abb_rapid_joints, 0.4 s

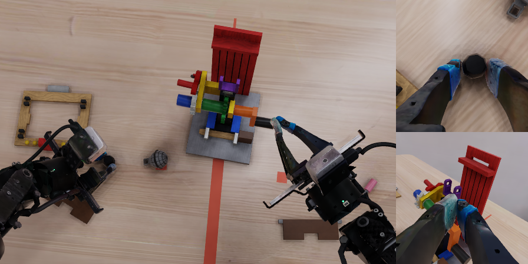R joints 9 46 -52 82 29 -1 40, 313 -82 210, 75 66 5, 64 -75 17, 0. L joints -18 -41 52 47 -23 -31 -13, 288 192 12, 47 -52 -71, -74 -67 0, 23. Camera 45 9 909, 33 3 -94, 9 -100 0
T_ROB_R: MoveAbsJ [8.7,46.4,-51.9,81.8,28.9,-0.6,39.5], vmax, fine, tool0;
T_ROB_R: g_MoveTo 0.0;
T_ROB_L: MoveAbsJ [-18.4,-40.7,52.0,47.2,-23.1,-30.6,-12.7], vmax, fine, tool0;
T_ROB_L: g_MoveTo 22.6;

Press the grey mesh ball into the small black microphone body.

T_ROB_L: MoveAbsJ [-18.8,-40.1,52.3,46.1,-22.7,-30.9,-13.3], vmax, fine, tool0;
T_ROB_L: g_MoveTo 0.0;
